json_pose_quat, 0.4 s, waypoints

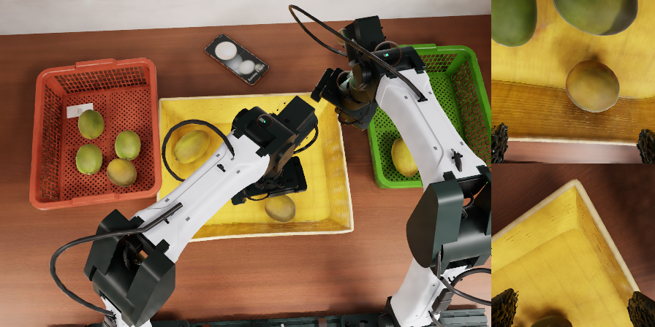R 434 -167 145, 25 15 -96, -50 -83 -26, 76. L 263 -17 142, -3 -6 -100, 14 -99 5, 84. Camera 41 24 898, 35 0 -94, -4 -100 -1
{"right": {"position": [0.434, -0.167, 0.145], "rotation": [0.107, -0.950, 0.275, -0.101], "gripper": 0.076}, "left": {"position": [0.263, -0.017, 0.142], "rotation": [0.029, 0.997, 0.070, -0.019], "gripper": 0.084}}

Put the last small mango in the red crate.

{"right": {"position": [0.423, -0.145, 0.145], "rotation": [0.143, -0.921, 0.354, -0.081], "gripper": 0.077}, "left": {"position": [0.259, -0.034, 0.133], "rotation": [0.000, 0.995, 0.103, -0.008]}}
